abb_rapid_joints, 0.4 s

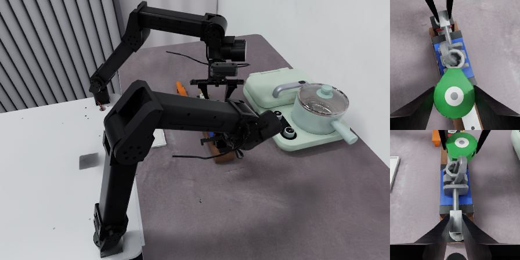R joints 10 109 81 -48 -45 -71, 367 -112 107, 4 73 -68, 100 -5 0, 15. L joints -29 133 129 -79 28 76, 382 9 122, -13 -47 -87, -96 27 0, 50. Camera 136 -619 687, 19 68 -71, 96 -27 -1
T_ROB_R: MoveAbsJ [10.4,108.6,80.8,-48.1,-45.2,-70.8], vmax, fine, tool0;
T_ROB_R: g_MoveTo 14.9;
T_ROB_L: MoveAbsJ [-28.8,133.3,128.7,-78.7,28.1,75.7], vmax, fine, tool0;
T_ROB_L: g_MoveTo 49.6;

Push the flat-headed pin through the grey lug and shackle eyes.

T_ROB_R: MoveAbsJ [8.8,108.6,80.9,-49.7,-45.6,-72.9], vmax, fine, tool0;
T_ROB_R: g_MoveTo 0.0;
T_ROB_L: MoveAbsJ [-28.9,133.3,128.7,-78.5,28.5,75.9], vmax, fine, tool0;
T_ROB_L: g_MoveTo 38.2;
